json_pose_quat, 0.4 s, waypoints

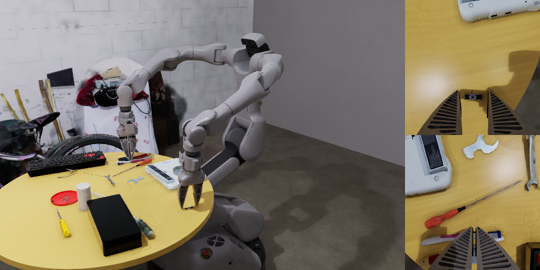R 366 -148 45, 1 6 -100, 99 -16 0, 5. L 312 380 23, -2 -17 -98, -99 14 0, 55. Base. Camera 959 1580 816, -48 -81 -34, -86 51 0
{"right": {"position": [0.366, -0.148, 0.045], "rotation": [0.020, -0.762, -0.648, -0.020], "gripper": 0.005}, "left": {"position": [0.312, 0.380, 0.023], "rotation": [0.065, 0.653, -0.752, 0.058], "gripper": 0.055}, "base": [0.000, 0.000, 0.000]}

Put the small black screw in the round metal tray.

{"right": {"position": [0.284, -0.017, 0.073], "rotation": [0.020, -0.701, -0.713, -0.023], "gripper": 0.001}, "left": {"rotation": [0.064, 0.653, -0.752, 0.057], "gripper": 0.054}}
